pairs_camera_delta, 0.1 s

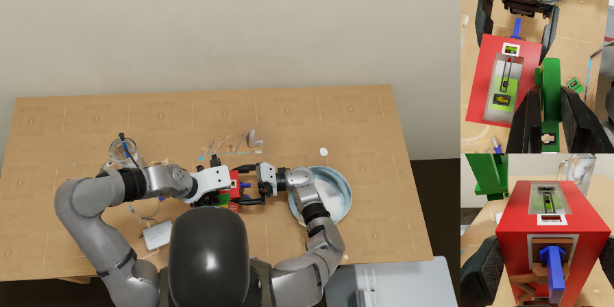R 9 84 975, -99 8 9, -4 -91 41, 72. L -28 102 891, 52 28 81, 21 88 -44, 14. Camera 1046, 1 -39 -92

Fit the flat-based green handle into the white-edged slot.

R: position x=+0 y=+0 z=+0 rotation rx=+0.0 ry=+0.0 rz=+0.1 grip=-40 | L: position x=+20 y=-51 z=-3 rotation rx=-2.8 ry=-3.0 rz=+8.5 grip=-14
